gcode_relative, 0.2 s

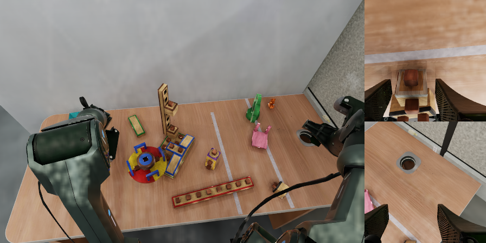R 194 -367 197, 36 -39 -85, -75 -67 -1, 56. L 334 332 23, 2 50 -87, -100 6 1, 51. Camera -31 33 657, 59 -6 -80, -10 -100 0

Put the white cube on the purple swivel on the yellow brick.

T1 G91 G1 X0.0 Y0.0 Z0.0 A0.0 B0.0 C0.0 S56.5
T2 G91 G1 X0.2 Y0.4 Z-1.8 A-0.1 B0.0 C-0.2 S11.1
